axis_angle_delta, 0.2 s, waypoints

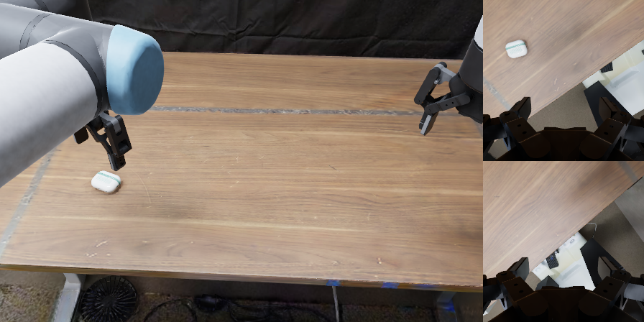R 337 -251 308, 0 1 -100, -67 -74 -1, 85. L 370 268 244, -1 2 -100, -61 -79 0, 85. Camera -100 30 723, 69 2 -72, 4 -100 0

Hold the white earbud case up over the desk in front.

right position: 0.0 0.0 0.0
left position: 4.6 2.8 -6.8; rotation: -0.01 0.01 1.00 5.5
